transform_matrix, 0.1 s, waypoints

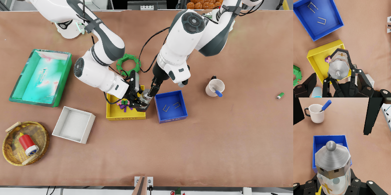R 592 11 228, 10 65 -75, 98 5 17, 55. L 573 46 328, 18 -29 -94, 94 -25 25, 79. Camera 860 33 1039, -32 -1 -95, 0 100 -1
right matrix: -0.146 0.984 0.098 0.592 0.756 0.047 0.653 0.011 0.638 0.169 -0.751 0.228; gripper: 0.055
left matrix: 0.306 0.936 0.177 0.573 0.924 -0.247 -0.292 0.046 -0.229 0.253 -0.940 0.328; gripper: 0.079

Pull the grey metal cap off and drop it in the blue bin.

right matrix: -0.144 0.985 0.098 0.591 0.754 0.045 0.656 0.009 0.641 0.168 -0.749 0.229; gripper: 0.015
left matrix: 0.458 0.870 0.182 0.577 0.870 -0.397 -0.293 0.040 -0.183 0.292 -0.939 0.311; gripper: 0.080
